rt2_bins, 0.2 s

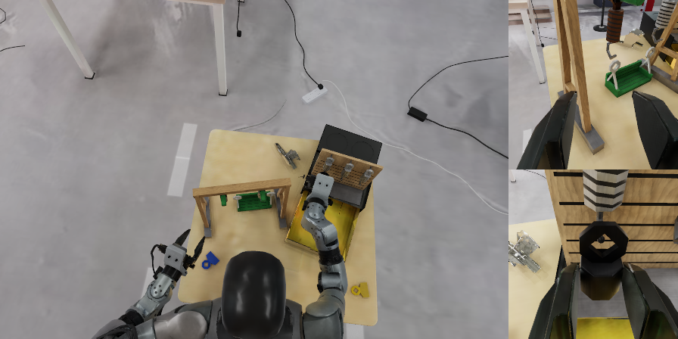R 414 -184 138, 88 -25 -41, -27 -96 0, 28. L 206 182 162, 91 -38 -18, -39 -92 1, 42. Camera 9 22 1073, 42 1 -91, 7 -100 2

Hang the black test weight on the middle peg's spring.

0 125 129 130 128 128 128 255 128 128 128 128 128 128 123
